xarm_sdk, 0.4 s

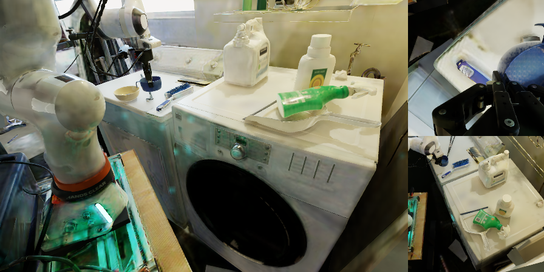R 315 467 121, 0 3 -100, 29 96 3, 4. Camera 100 -475 441, 37 73 -57, 87 -49 -7
arm.set_servo_cartesian([315.2, 466.9, 120.9, 178.1, -0.6, 163.4])
arm.set_gripper_position(36)

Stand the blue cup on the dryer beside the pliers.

arm.set_servo_cartesian([295.4, 498.4, 81.9, 176.5, -0.1, 164.9])
arm.set_gripper_position(0)
